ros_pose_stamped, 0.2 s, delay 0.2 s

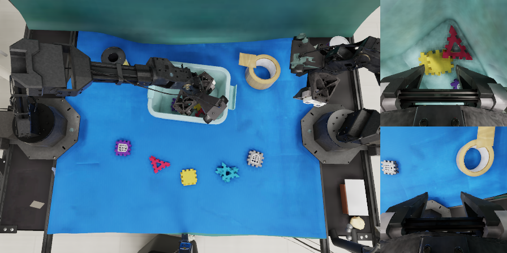R 104 -294 190, 5 21 -98, 98 -18 1, 60. L 105 -24 22, 0 -23 -97, -74 66 -16, 60. Camera -158 20 819, 21 -2 -98, 1 -100 2
right_pose: {position: {x: 0.1036, y: -0.2936, z: 0.1901}, orientation: {x: -0.765, y: -0.635, z: -0.086, w: 0.068}}
right_gripper: {position: 0.0600}
left_pose: {position: {x: 0.1049, y: -0.0241, z: 0.0224}, orientation: {x: 0.399, y: -0.909, z: 0.107, w: 0.045}}
left_gripper: {position: 0.0601}

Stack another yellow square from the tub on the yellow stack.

right_pose: {position: {x: 0.1037, y: -0.2938, z: 0.1901}, orientation: {x: -0.765, y: -0.635, z: -0.086, w: 0.068}}
right_gripper: {position: 0.0606}
left_pose: {position: {x: 0.1045, y: -0.0234, z: 0.0202}, orientation: {x: 0.401, y: -0.909, z: 0.105, w: 0.045}}
left_gripper: {position: 0.0533}
